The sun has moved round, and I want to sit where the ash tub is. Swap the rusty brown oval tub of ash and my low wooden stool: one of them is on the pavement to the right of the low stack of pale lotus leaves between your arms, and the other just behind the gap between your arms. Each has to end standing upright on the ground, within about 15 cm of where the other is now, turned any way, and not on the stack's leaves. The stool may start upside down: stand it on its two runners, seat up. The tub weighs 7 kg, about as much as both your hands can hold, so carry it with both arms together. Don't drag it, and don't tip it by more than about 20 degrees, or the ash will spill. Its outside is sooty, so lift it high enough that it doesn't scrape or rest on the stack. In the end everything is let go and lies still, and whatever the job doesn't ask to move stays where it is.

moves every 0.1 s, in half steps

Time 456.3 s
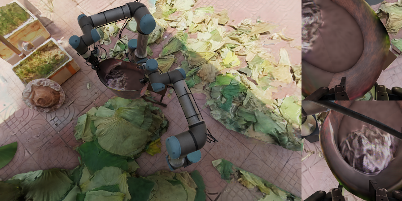C571 R399792421523597495513492401048 L496793385491599507593506537047

R550490486 L542486485
R548490485 L542486485
R548490487 L544486484503502503490
R548490487 L544486484
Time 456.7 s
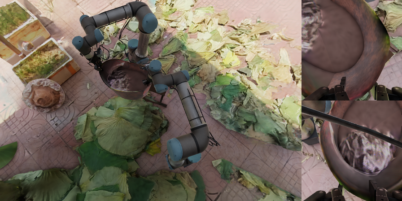C571 R405792419523597495513492401048 L501793383490599507593507537047

R548490487 L546486485
R548490487 L546486485
R546490487 L546486487
R548490487 L544486486
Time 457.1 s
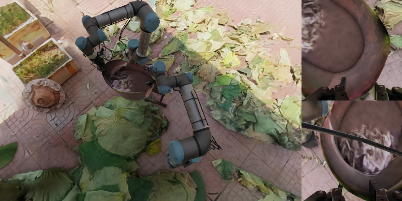C571 R411792417523597495512492401048 L507792381490599507593507536047

R550490486 L544486486
R550490486 L541488487
R553490484 L541488487
R553490484 L542488485
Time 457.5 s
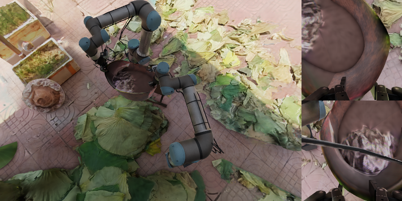C571 R416791416523597496512493401048 L512792380490599507593507536047

R553490484498502501490 L542488485
R553490484 L543488483
R548490485 L540488485
R548492485 L543488483504502501490
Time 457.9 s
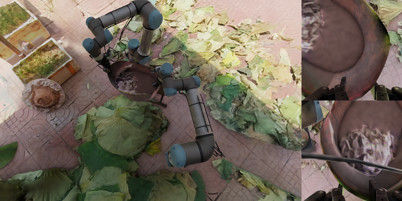C571 R422791414522597495512493401048 L518792378490599507593507536047

R546492485 L543488483
R548492485 L545490482
R548492485498502501490 L545490482
R548492485 L544490484
